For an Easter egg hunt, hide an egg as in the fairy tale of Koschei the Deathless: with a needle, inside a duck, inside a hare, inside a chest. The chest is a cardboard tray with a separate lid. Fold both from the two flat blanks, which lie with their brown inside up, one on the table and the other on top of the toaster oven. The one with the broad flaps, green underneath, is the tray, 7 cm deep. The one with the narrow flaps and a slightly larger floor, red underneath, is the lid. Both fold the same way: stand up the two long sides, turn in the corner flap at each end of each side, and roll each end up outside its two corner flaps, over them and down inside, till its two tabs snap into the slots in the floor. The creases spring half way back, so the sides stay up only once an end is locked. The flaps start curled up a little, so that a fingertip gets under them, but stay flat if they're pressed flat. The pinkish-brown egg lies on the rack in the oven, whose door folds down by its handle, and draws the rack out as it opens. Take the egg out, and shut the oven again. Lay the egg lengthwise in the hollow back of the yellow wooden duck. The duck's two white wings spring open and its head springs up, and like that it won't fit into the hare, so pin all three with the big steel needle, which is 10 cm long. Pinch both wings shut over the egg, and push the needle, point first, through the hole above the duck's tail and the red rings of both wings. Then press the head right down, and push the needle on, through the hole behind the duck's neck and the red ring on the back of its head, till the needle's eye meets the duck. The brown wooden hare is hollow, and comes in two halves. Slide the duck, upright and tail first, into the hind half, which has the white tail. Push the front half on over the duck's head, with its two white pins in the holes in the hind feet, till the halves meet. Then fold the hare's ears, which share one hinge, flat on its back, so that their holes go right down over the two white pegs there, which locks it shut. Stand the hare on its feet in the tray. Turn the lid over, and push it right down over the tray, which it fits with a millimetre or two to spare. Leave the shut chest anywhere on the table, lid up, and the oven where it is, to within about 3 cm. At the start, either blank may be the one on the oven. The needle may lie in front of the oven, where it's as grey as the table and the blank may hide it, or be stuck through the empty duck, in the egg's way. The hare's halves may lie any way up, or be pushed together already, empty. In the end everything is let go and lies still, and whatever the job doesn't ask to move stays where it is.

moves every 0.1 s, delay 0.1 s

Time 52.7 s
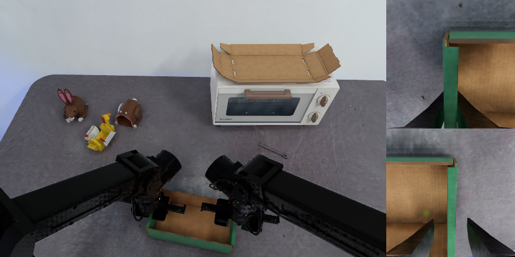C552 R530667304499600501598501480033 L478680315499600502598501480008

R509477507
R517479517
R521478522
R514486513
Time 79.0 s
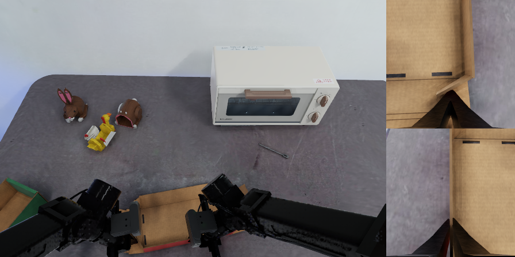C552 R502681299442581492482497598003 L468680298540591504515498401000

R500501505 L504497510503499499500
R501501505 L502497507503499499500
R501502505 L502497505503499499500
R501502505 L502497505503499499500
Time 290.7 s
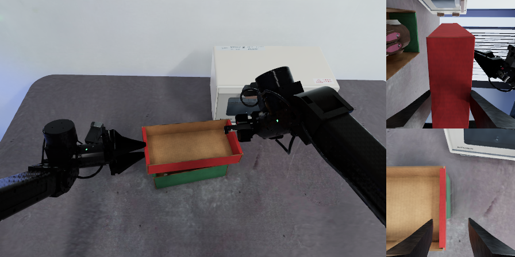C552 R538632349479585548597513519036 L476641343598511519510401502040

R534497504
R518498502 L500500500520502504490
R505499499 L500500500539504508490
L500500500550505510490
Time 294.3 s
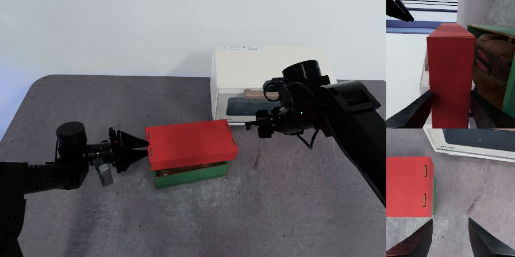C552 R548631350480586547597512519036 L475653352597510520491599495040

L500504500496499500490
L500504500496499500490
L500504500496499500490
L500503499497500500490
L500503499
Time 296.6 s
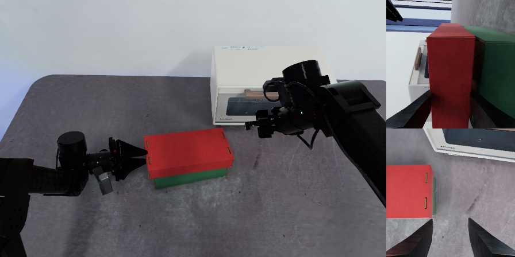C552 R548631350480586547597512519036 L473661350597511522490599494040

L500504499
L500503500
L500505500
L500504500
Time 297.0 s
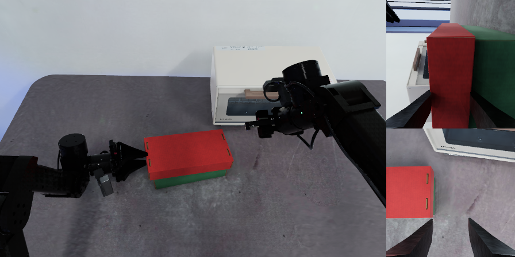C552 R548631350480586547597512519036 L473663350597511522490599496040

hold
hold
hold
hold
hold
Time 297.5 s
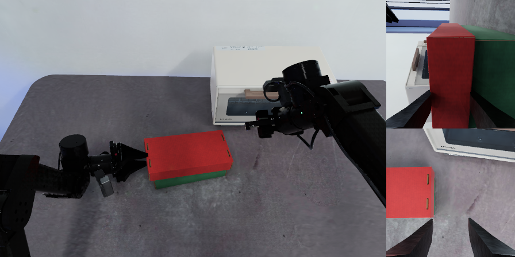C552 R548631350480586547597512519036 L473664350597511521490599497040

hold
hold
hold
L499500500500500500540
L499500500500500500540
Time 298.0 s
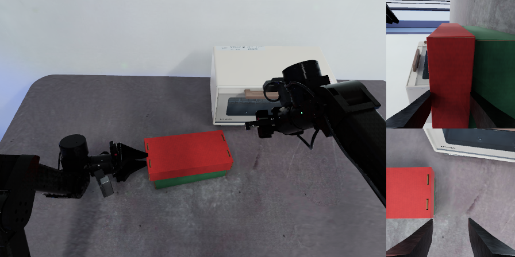C552 R548631350480586547597512519036 L473664350597510521490599497043

L500500500500500500540
L500500500500499500522
L500500500499499500507
hold
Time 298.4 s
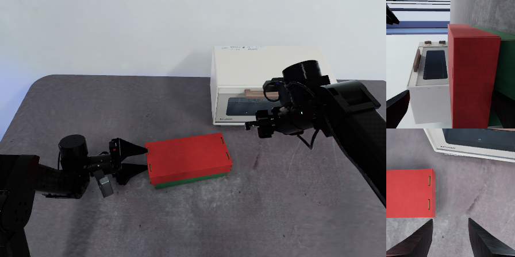C552 R548631350480586547597512519036 L473664350597510521490599498086

hold
hold
hold
L489495498
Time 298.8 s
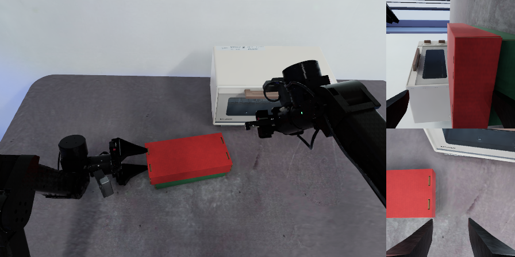C552 R548631350480586547597512519036 L473664350597510522490599497087

L478491495
R486506502500497499464 L478485495
R472512503501493498464 L486483494
R467515505501492498478 L492482495
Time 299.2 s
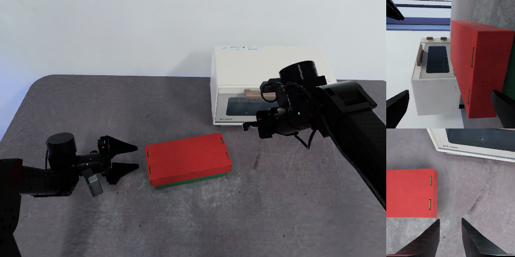C552 R545632350479586546597512522012 L466660349597511523490599496087

R468515506502492498500 L491481497
R468515506502492497500 L490480497
R469514505502492497500 L491481497
R469514506502492497500 L495489497
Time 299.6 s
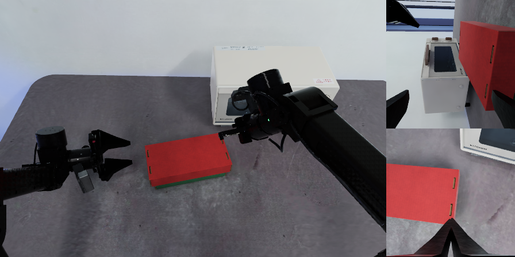C552 R532638351476586544594509533000 L463652348597511523490599496087

R467513507503492497500 L498496498
R468513506503492498500
R468514506502491498500 L499498500
R467514507502491498500 L499498500
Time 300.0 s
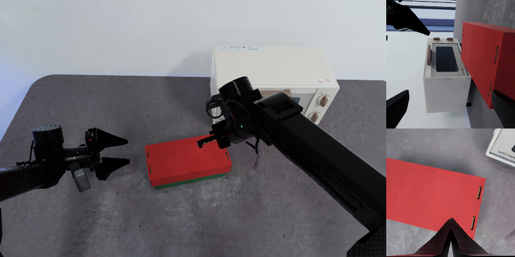C552 R520644353474586543590506543000 L462651348597511522490599495087

R468514505502492497500 L499498500
R469516505502492497500
R469518506502492498500
R472519505502493498500
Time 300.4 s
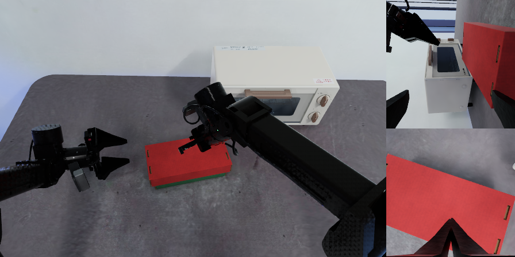C552 R508650354472587541585503553000 L462650348597511522490599497087

R482522503502495499500
R492523503
R496523503
R497519503
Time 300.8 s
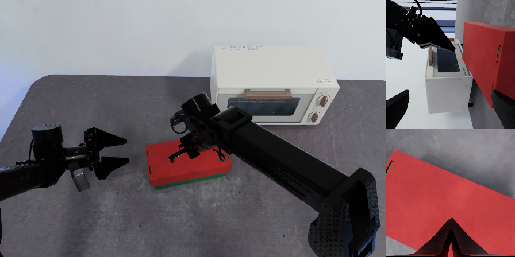C552 R502658355470587540582501558000 L462650348597510522490599497087

R497515503
R497511502
R498510502
R498509501
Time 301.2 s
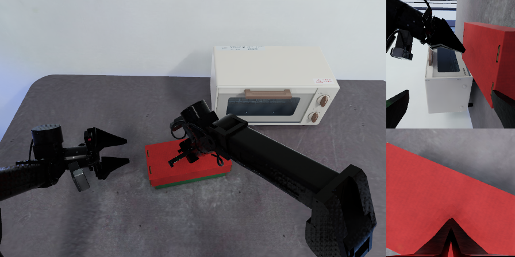C552 R501663355470586541582501558000 L462650348597510522490599497087

R499509501
R499509501
R499509501
R499509501
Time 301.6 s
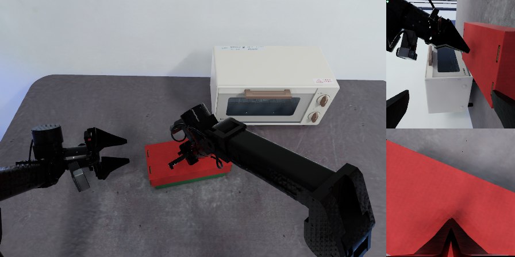C552 R501666355470586541582501558000 L462650348597510522490599497087

R499506501
R499504501
R500504500
R500504500
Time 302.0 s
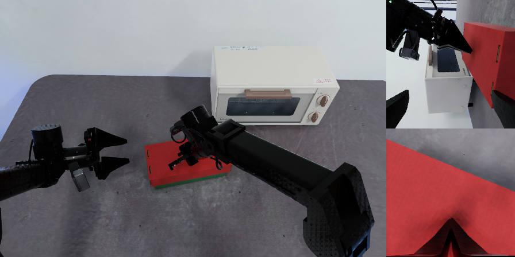C552 R501667355470586541582501558000 L462650348597510522490599497087

R500504500
R500504500
R500503500
R500504499
R500503499
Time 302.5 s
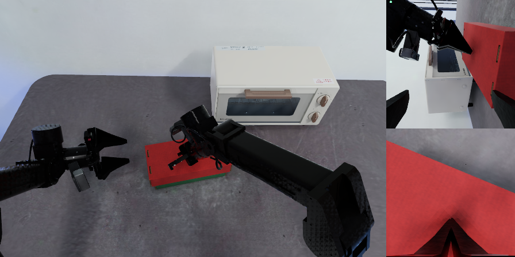C552 R501667356470586542582501558000 L462650348597510522490599497087

R501503499
R501503499
R501503499
R501503499
R501502499
R500502499
R501502499
R503483495499500499540
R506464492499500499540
R507448491500500500540
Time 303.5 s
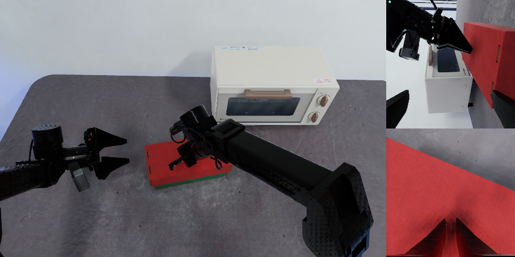C552 R502666354471587539581501558020 L462650348597510522490599497087

R505439493503500502540
R505440492503500502540
R505443491502500501529
R503461494502500501513
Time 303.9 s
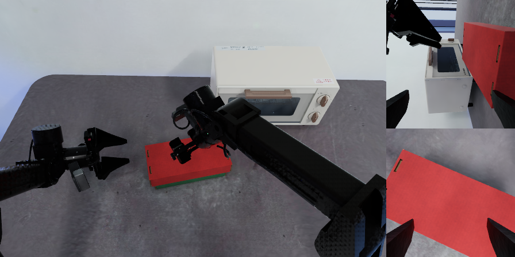C552 R504647351471587539581501558079 L462650348597510522490599497087

R502480497
R500490499
R499490501
R499489502503501502500
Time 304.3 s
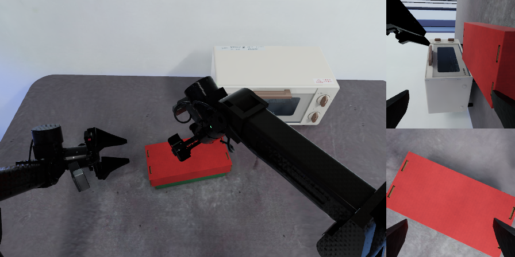C552 R505643350472588539581500558087 L462650348597510522490599497087

R498489502503501502500
R498490502502500502500
R499493501
R500496500
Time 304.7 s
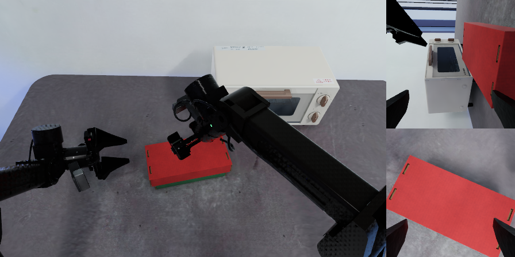C552 R505641350471587540581500558087 L462650348597510522490599497087

hold
hold
hold
hold
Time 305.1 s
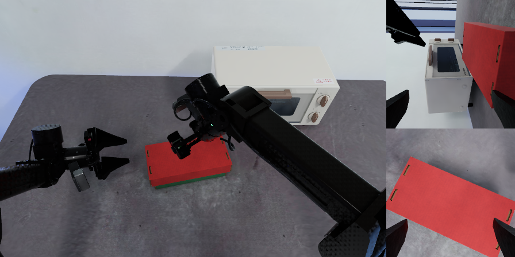C552 R505640350471587541581500558087 L462650348597510522490599497087

hold
hold
hold
hold
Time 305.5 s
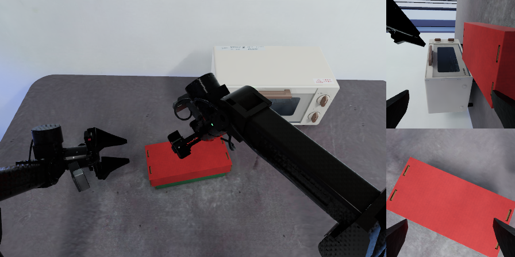C552 R505640350471587541581500558087 L462650348597510522490599497087

hold
hold
hold
hold
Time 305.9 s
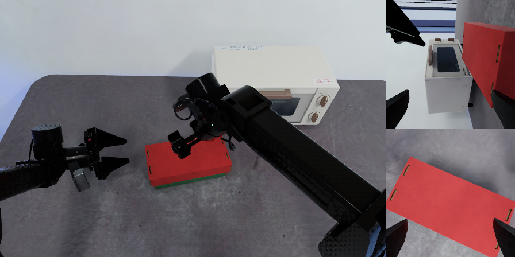C552 R505640350471587541581500558087 L462650348597510522490599497087

hold
hold
hold
hold
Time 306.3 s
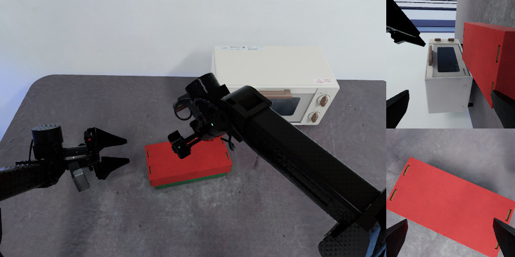C552 R505640350471587541581500558087 L462650348597510522490599497087

done
